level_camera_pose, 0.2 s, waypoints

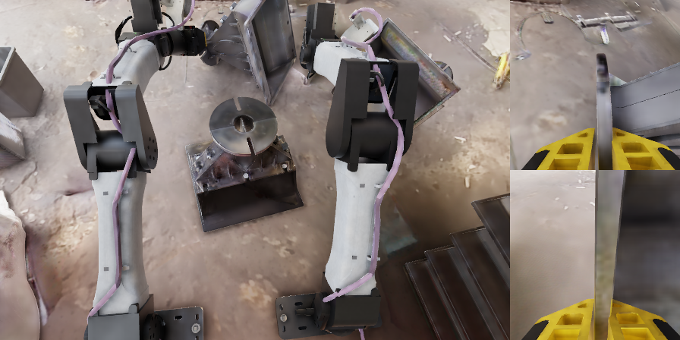R 302 464 550, 85 36 39, 43 -1 -91, 6. L -126 482 625, 50 45 74, 86 -34 -38, 8. Camera 572, 5 90 43, 100 -5 0
R575616388585536539543499409006 L468621406550545574586466462008

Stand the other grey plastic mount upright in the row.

R574607384577536553558498418000 L468611404547546575588472462000
